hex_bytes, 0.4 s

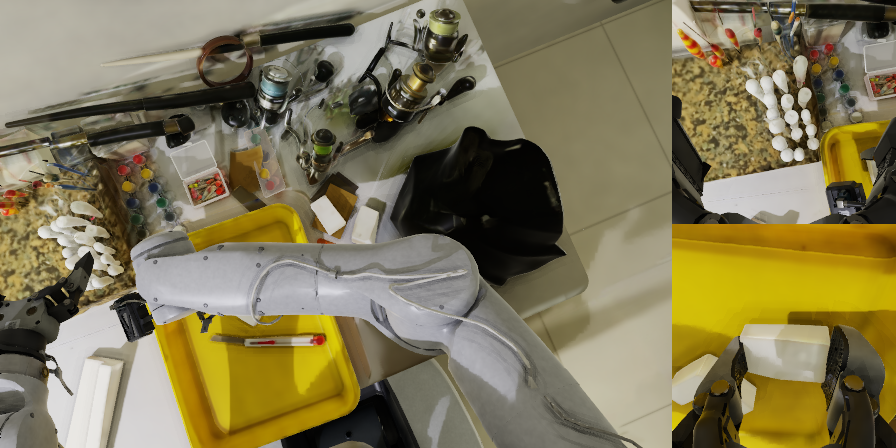R -219 882 -9, -10 99 -4, -43 0 91, 57. L -382 677 16, -18 58 80, 97 0 22, 121. Camera 907, 1 99 10, 100 -1 0

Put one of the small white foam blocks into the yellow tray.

7B37FC78F8017FE7F56C8800800800800800800000
